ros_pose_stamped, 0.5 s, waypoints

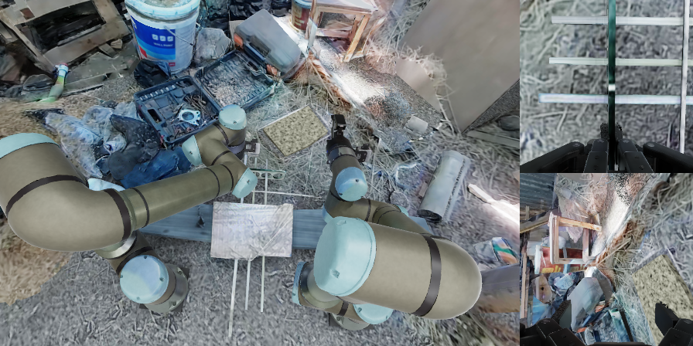R 517 -208 255, 91 3 -42, -42 -1 -91, 87. L 414 121 102, 0 5 -100, -100 -4 0, 7. Camera -93 -7 1045, 47 3 -88, 8 -100 1
right_pose: {position: {x: 0.5169, y: -0.2081, z: 0.2551}, orientation: {x: -0.607, y: 0.586, z: -0.373, w: 0.388}}
right_gripper: {position: 0.0870}
left_pose: {position: {x: 0.4138, y: 0.1210, z: 0.1024}, orientation: {x: -0.720, y: 0.693, z: 0.019, w: 0.019}}
left_gripper: {position: 0.0072}

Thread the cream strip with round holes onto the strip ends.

right_gripper: {position: 0.0875}
left_pose: {position: {x: 0.4128, y: 0.1208, z: 0.1002}, orientation: {x: -0.720, y: 0.693, z: 0.021, w: 0.018}}
left_gripper: {position: 0.0349}
